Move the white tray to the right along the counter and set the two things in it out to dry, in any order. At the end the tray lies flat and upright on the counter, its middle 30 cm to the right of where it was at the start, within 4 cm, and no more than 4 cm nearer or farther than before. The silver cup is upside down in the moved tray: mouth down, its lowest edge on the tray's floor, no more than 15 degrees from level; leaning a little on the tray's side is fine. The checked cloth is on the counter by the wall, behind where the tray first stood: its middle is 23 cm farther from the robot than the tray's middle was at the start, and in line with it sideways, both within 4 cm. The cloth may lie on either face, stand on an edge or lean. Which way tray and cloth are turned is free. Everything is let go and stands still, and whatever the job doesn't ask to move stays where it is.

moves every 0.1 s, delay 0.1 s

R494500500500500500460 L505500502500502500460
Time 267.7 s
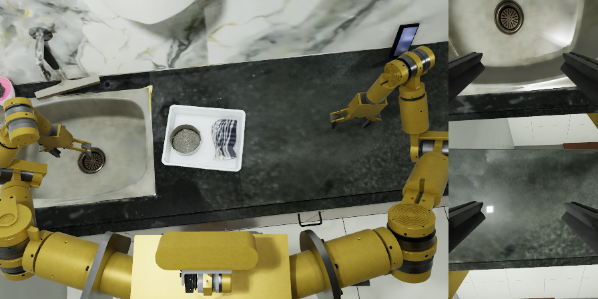C572 R606796371500600501600500502092e641745334 L369798346498600498600502501092e334750321

R489500501501501501460 L510500505500504500460
R475500501503501502460e495498503 L522501510500509500460e505487512
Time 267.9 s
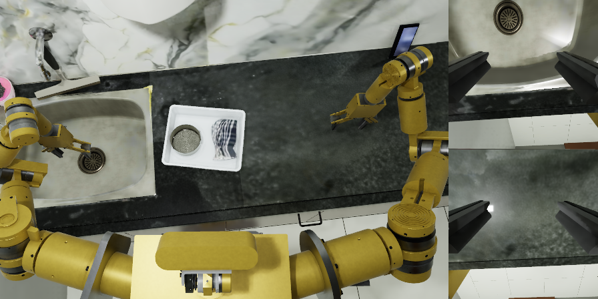C572 R604796371499600501600501502061e640745334 L371798347499600498600501498061e335749322

R463501500504501502479e491498505 L533501514500514500471e509483517
R453501499504500503495 L541500519500519501488
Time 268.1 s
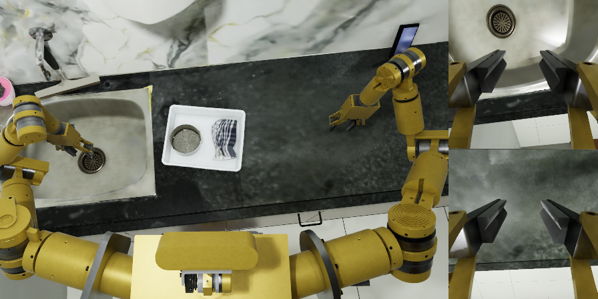C572 R596797370498600503600502500039e637745335 L378798350499600498599501488036e338747326

R443501500505500504500 L553500523501522500500
R438502499505501504500 L560501524501524499500
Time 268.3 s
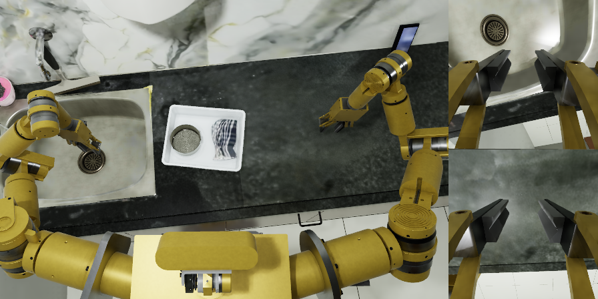C572 R588797370496600506600504500039e633747337 L385798353498600498597501475032e342746330

R437502498505501504500e467502509 L562501525500525499500e544483526
R436501498505500504500e469498508 L562500525500525500500e545480524
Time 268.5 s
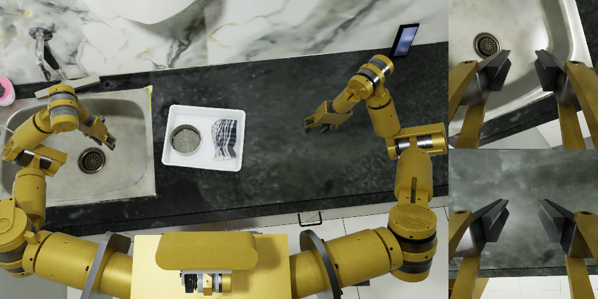C572 R571798369492599510600508497039e623749339 L402799360500600499588499453032e354743337

R440500499505500504500 L560499526501525500500
R437500498505500504500 L562500525501525500500
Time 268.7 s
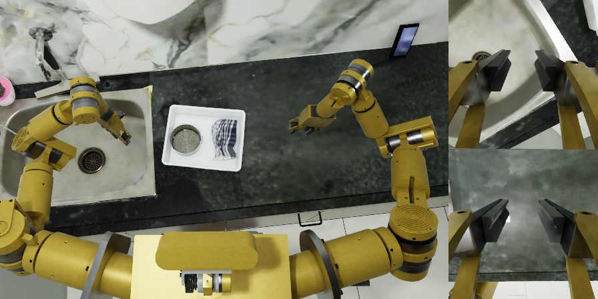C572 R558799369490599514599511497039e615749340 L414799365500600499577499436032e364739341

R437501497505500504500 L562501525500524500500
R436501497505500505500e460501500 L560500524500523500500
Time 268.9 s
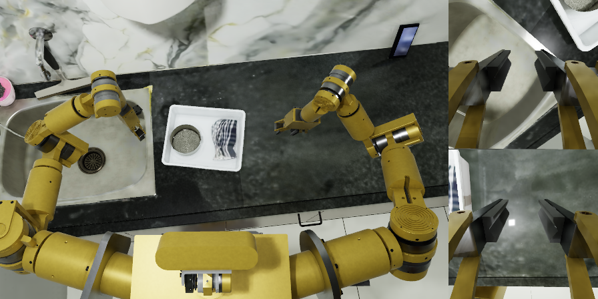C572 R545799368487598518599513497039e606750340 L427800370500600499563499422032e375735344

R437501496504501504500e461500499 L559499523501523500500
R448501497504501503500 L548499519501519500500
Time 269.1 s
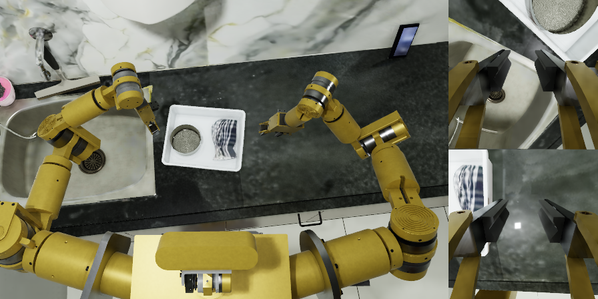C572 R532800367485597521599516496039e598750340 L440800375501600499548499412032e385731345

R454500497504500503500 L539499516501515500500
R469500498502500502500 L526499511501510500500
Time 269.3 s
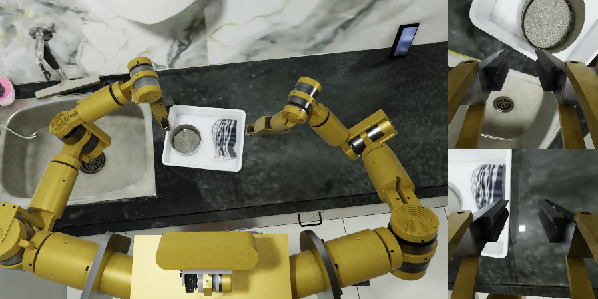C572 R523800367483596524598518496039e591751339 L448800379501600499537499407032e393727346

R480500499 L516498506501506500500
R492500501 L506499503
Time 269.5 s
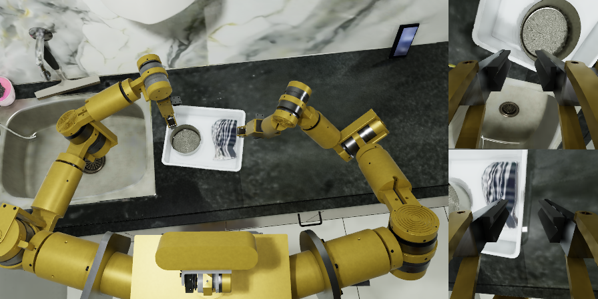C572 R518800366482595524598519497039e588750338 L451800380501600500533499406032e397725345

R498499501 L501499502
R501499503
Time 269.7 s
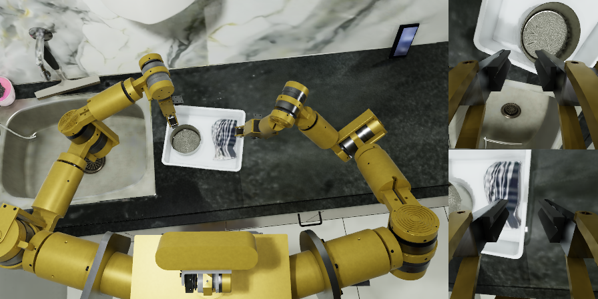C572 R517800366482595524598519497039e587750338 L452800381501600500533499405032e398725345

R501500503
R501500502
R501500502
R500499502
hold
R500506500501501501500 L503507501
R499512499 L506513502
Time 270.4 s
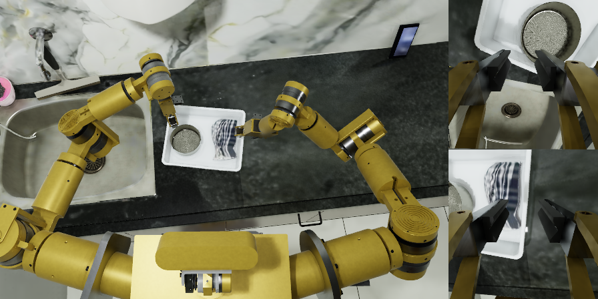C572 R517800367481595525598521496039e587751338 L453800381501600500532500405032e398725345

R499522497 L511523504499500501500
R498528497500502500500 L514532505
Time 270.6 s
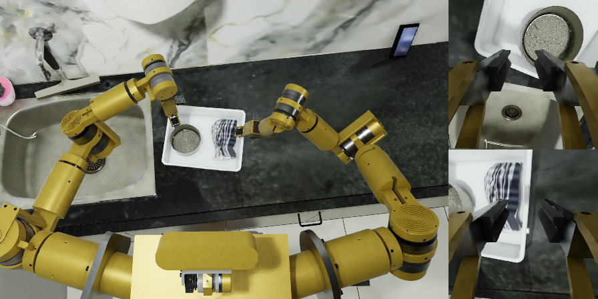C572 R516803367481595526598521496039e588753337 L454803382501600500532500405032e400726344

R498526499 L510528502
R498521500 L504523499499501501500
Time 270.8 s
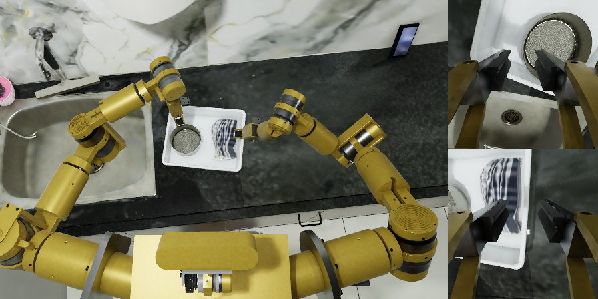C572 R515809366481595526598521494039e589756335 L457811384501600500532499405032e405727343

R498518502 L501521499
R498518503 L500520499
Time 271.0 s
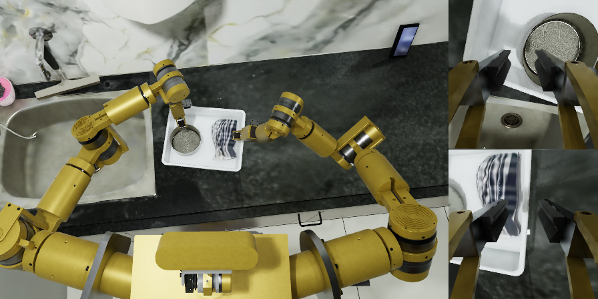C572 R515813367481595526598521494039e590758333 L458815384501600499532499405032e406729342

R498516503 L499518499
R498513503 L500516499
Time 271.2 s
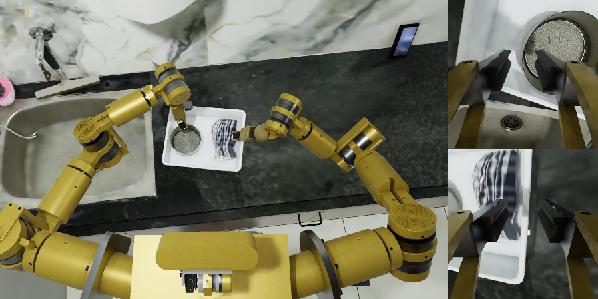C572 R514817368481595526598521494039e590759332 L458819384500600499532499405032e407731341

R499507501500500500460 L500509499500500500468
R500502499500500500460 L499503499500500500468
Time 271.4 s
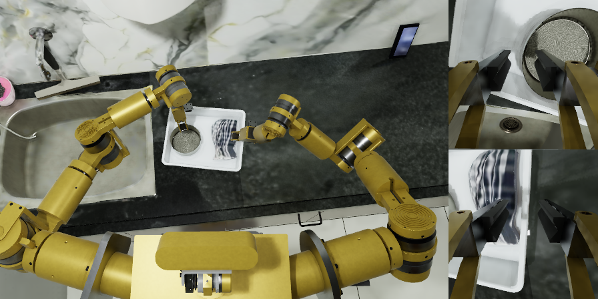C572 R514818368481595526598521494026e590760332 L458821383500600499532499405020e407732341

R500500499500500500474 L499500500500500500481
R500500500500500500493
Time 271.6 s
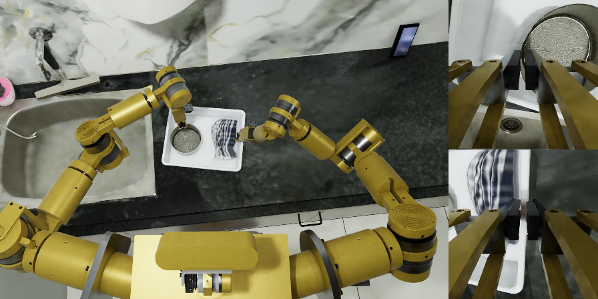C572 R514818368481595526598521493007e590760332 L458821383500600499531499405005e407732341

R500500500500499499494
R500500500500499499494
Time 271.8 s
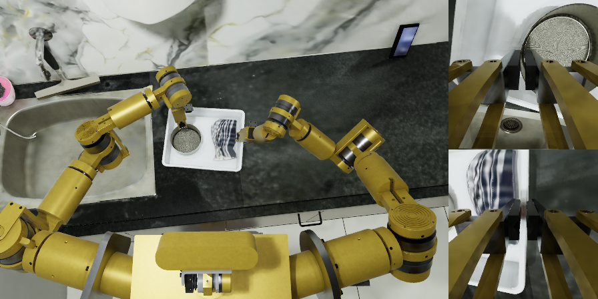C572 R514819368482595526598521493007e590760332 L458821383500600499531499405005e407732341

hold
hold
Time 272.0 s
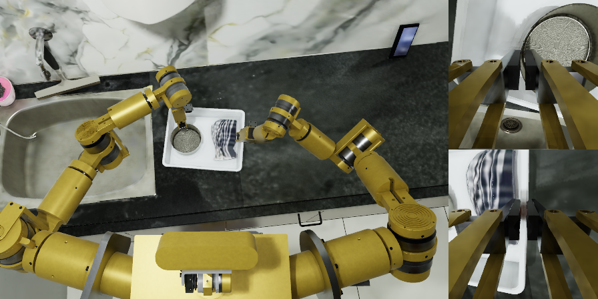C572 R514819368482595526598521494007e590760332 L458821383500600499531499405005e407732341

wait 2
L500495500
L500489500
L500477500
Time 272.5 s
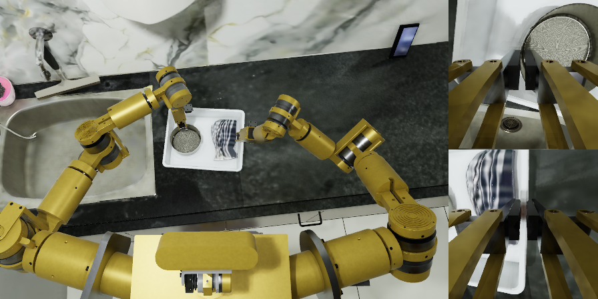C572 R514819368482595526598520494007e590760332 L457820383500600499531499405005e406731341

L500466501
L501462502
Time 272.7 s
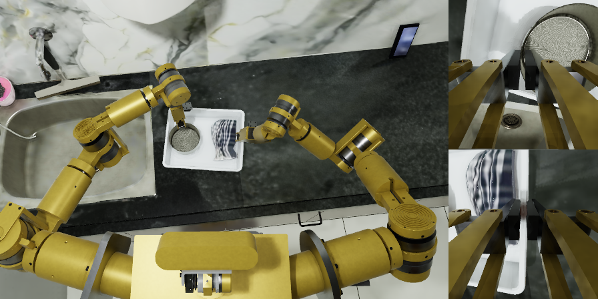C572 R514819368482595526598520495007e590760332 L457813383499600499531499405005e406728342

L502461502
R507499503500499501494 L502472502
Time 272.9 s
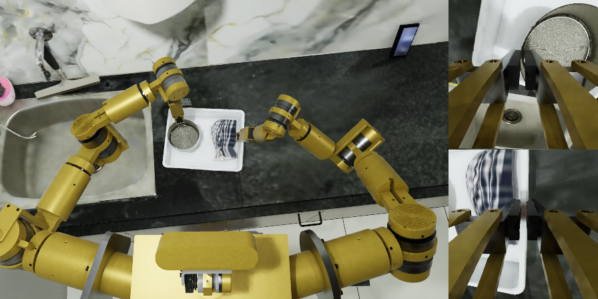C572 R514819368482595526598520494007e590760332 L457808383499600499531499405005e406725343

R515498506500497501494 L501482502
R533500513500493500494 L501492501
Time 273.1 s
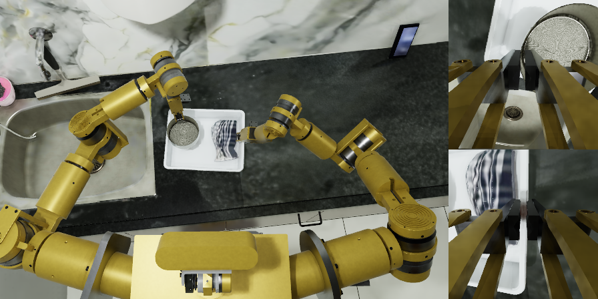C572 R517818369481595525598521497007e594760333 L457802383500600499531499405005e406722343

R546501518500489499494 L501498501
R556501523500489499494
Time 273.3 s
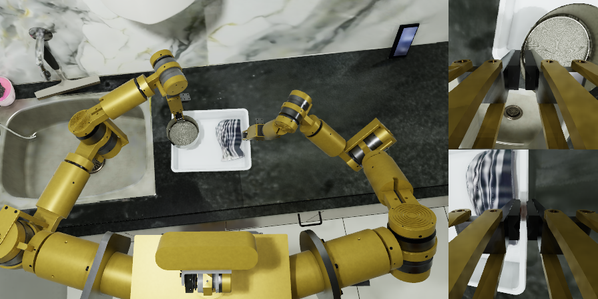C572 R525818372478595523598521507007e604759334 L457801383500600499531499405005e406721343

R558501524500489500494
R559501524501489499494
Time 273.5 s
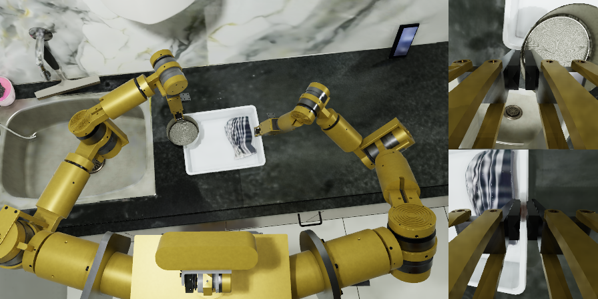C572 R536818376475595521596521518007e615757334 L457801383500600499531499405005e407721343

R559501523501489499494
R557501522500489499494
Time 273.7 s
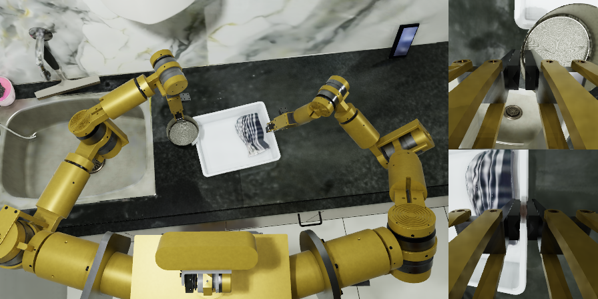C572 R547818381473595519594521529007e626755333 L457801383500600499531499405005e407721343

R556502522499489499494 Le497495502
R554501522500489499494 Le497495502
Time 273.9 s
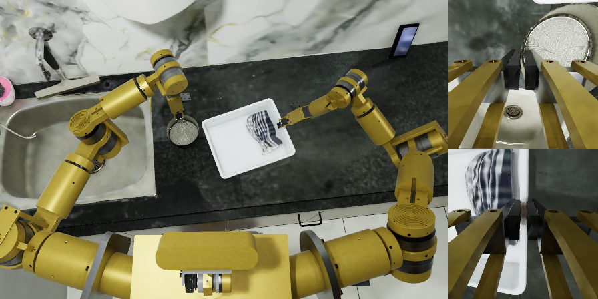C572 R557818385472595515590521538007e634751332 L458801383500600499531498405005e406721344

R553500521500489500494 L498499501
R550500519500489500494
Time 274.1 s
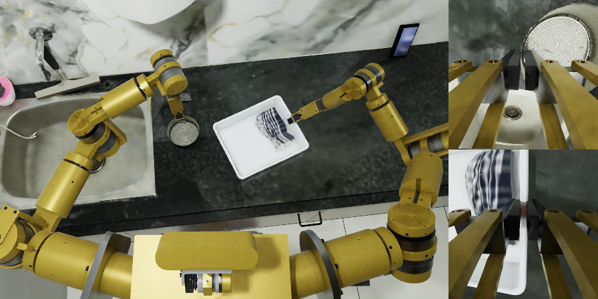C572 R568818390470594512585521548007e640748331 L457801383500600499531499405005e406720344

R546500518500491500493
R532500513500494500493
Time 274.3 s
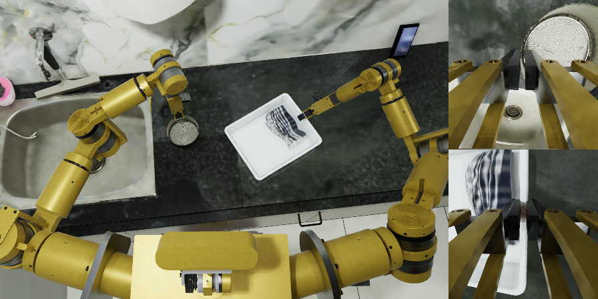C572 R577818393468594510581521555007e644746331 L457801383500600499531499405005e406720344

R520500509500497500494
R509499504500498500534
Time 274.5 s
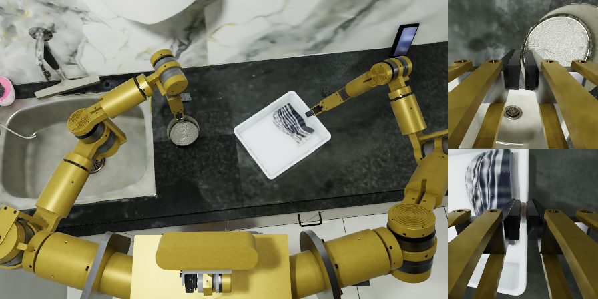C572 R581818395468594509579521557007e645745330 L457801383500600499531499405005e406720344

R502499501500500500534
R500500501500500500527
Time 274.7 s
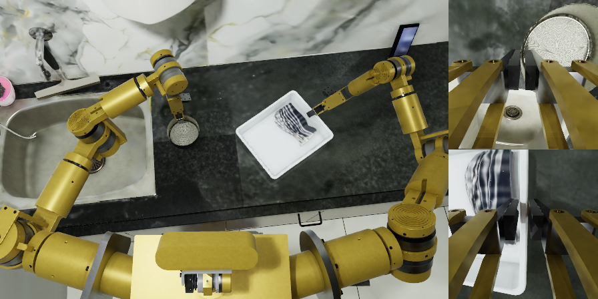C572 R582818395468594509579521557022e645744331 L457801383500600499531499405005e406720344

R500500500500500500508
hold
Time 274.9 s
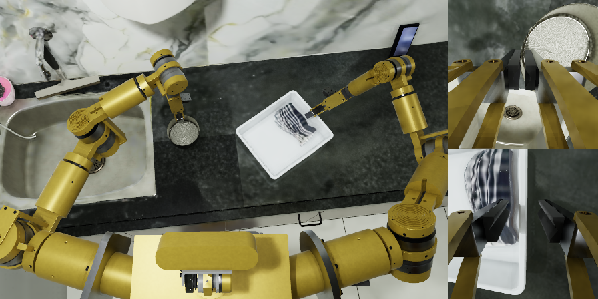C572 R582819395468594509579521557039e645744331 L457801383500600499531499405005e406720344

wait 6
R501491500
R501482500
